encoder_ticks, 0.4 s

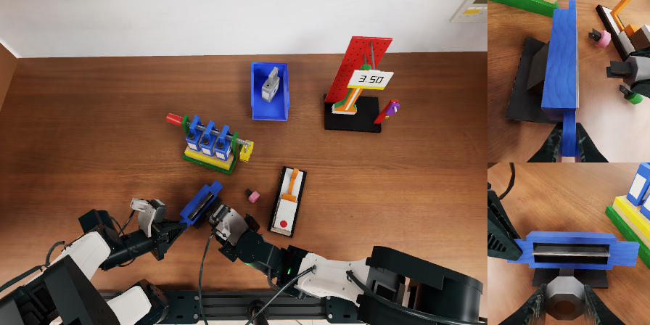R joints 67 97 26 45 15 6, 192 106 78, 57 70 -44, 78 -62 3, 27. L joints 36 82 19 -35 59 64, 185 199 49, 44 -75 -50, -56 -66 50, 8. Camera 56 36 790, 37 1 -93, -1 -100 -1
2814,3149,2340,2554,2221,2112,27,2452,2983,2264,1647,2716,2779,8

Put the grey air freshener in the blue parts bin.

2671,2950,2498,2142,2209,2178,14,2448,2982,2264,1645,2702,2767,0
